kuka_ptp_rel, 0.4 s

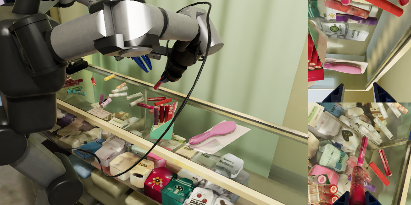R joints 71 -135 -70 -82 21 -69 -51, 398 -206 210, -5 68 -73, 65 58 49, 16. L joints -109 59 -94 -105 -81 -35 79, 441 -31 183, 30 -53 -79, 86 51 -1, 29. Camera -156 -1016 648, 47 74 -48, 84 -54 -1

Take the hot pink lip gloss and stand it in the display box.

R: PTP_REL {A1 -3.75, A2 2.80, A3 2.27, A4 -6.24, A5 7.83, A6 3.69, A7 4.82}
R: GRIP(0.0)
L: PTP_REL {A1 -1.06, A2 -3.57, A3 -2.19, A4 3.29, A5 -0.73, A6 -2.75, A7 -6.22}
L: GRIP(29.5)
